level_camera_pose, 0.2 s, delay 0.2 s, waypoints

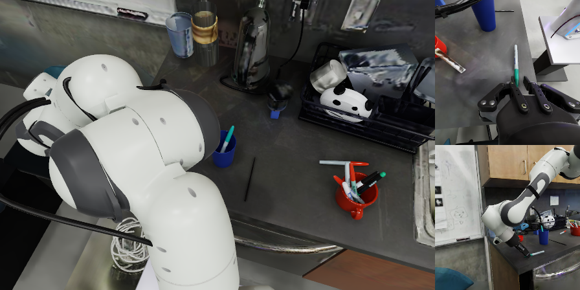R -246 815 412, 58 77 -25, -36 -2 -93, 30. Camera 836, -2 86 50, 100 2 0
R438704353558577475464498407030

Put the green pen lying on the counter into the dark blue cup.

R438705353558579477464499407030
